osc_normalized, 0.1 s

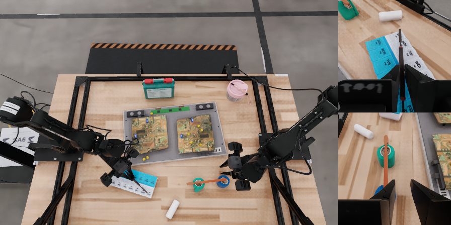R -121 -203 112, -5 65 -76, 100 7 -1, 21. L -142 166 65, -51 -57 -65, -74 67 1, 6. Camera -295 6 1027, 42 1 -91, 0 -100 -1

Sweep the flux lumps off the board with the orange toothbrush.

[-0.037, -0.004, 0.006, -0.015, -0.007, 0.008, 0.44, 0.008, -0.007, -0.038, 0.005, 0.000, 0.004, 1.00]
